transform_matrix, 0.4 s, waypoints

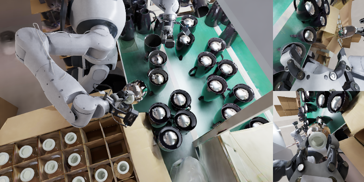R 123 -497 429, 67 43 -60, -46 -39 -79, 60. L 363 -148 347, -14 -84 -52, -45 -42 79, 120. Camera 129 -823 1147, 4 45 -89, 100 -8 0
right matrix: 0.580 -0.463 0.671 0.123 -0.812 -0.394 0.430 -0.497 0.066 -0.794 -0.605 0.429; gripper: 0.060
left matrix: 0.879 -0.455 -0.142 0.363 -0.351 -0.415 -0.839 -0.148 0.323 0.788 -0.525 0.347; gripper: 0.120

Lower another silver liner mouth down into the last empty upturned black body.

right matrix: 0.739 -0.123 0.663 0.257 -0.674 -0.151 0.723 -0.423 0.012 -0.981 -0.195 0.414; gripper: 0.019
left matrix: 0.985 -0.140 -0.100 0.378 -0.121 -0.151 -0.981 -0.173 0.123 0.978 -0.166 0.382; gripper: 0.121
